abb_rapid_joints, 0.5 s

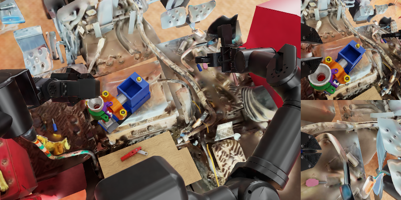R joints 69 -125 -24 -72 -133 7 16, 589 -456 106, 61 23 -75, -3 -95 -31, 5. L joints 35 145 47 -116 59 17 -28, 483 12 367, 33 -48 -82, -80 32 -51, 28. Camera 7 4 1167, 41 -16 -90, -38 -93 0
T_ROB_R: MoveAbsJ [69.4,-124.6,-23.7,-71.7,-133.4,7.4,15.6], vmax, fine, tool0;
T_ROB_R: g_MoveTo 5.1;
T_ROB_L: MoveAbsJ [35.3,144.5,47.3,-116.1,59.2,17.2,-27.7], vmax, fine, tool0;
T_ROB_L: g_MoveTo 28.1;

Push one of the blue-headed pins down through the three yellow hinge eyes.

T_ROB_R: MoveAbsJ [57.9,-109.6,-27.2,-88.5,-134.4,10.8,6.9], vmax, fine, tool0;
T_ROB_R: g_MoveTo 0.0;
T_ROB_L: MoveAbsJ [37.7,142.1,48.1,-128.3,58.2,20.3,-5.5], vmax, fine, tool0;
